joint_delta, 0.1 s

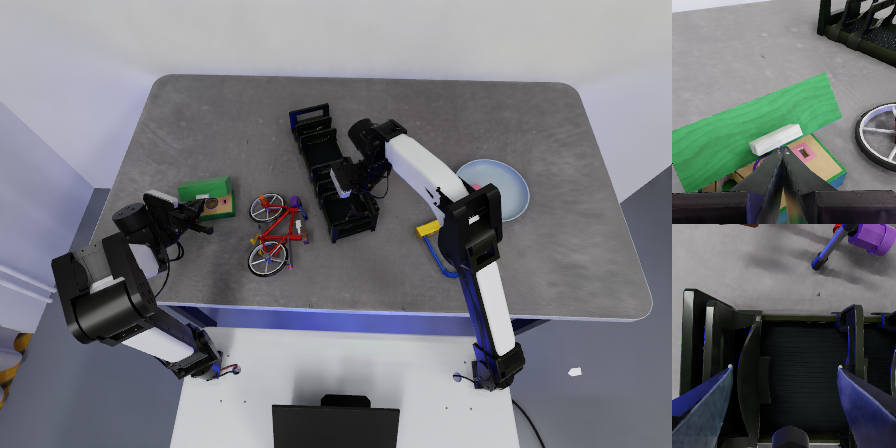R joints 33 134 120 -70 -25 -79, 373 11 73, -14 40 -90, 93 36 1, 63. L joints 30 90 27 31 44 24, 360 367 83, 86 -30 -41, -33 -94 0, 0. Camera -87 15 852, 46 2 -89, 3 -100 -1

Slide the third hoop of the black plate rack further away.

R497522533486501497502 L479498585387473505500
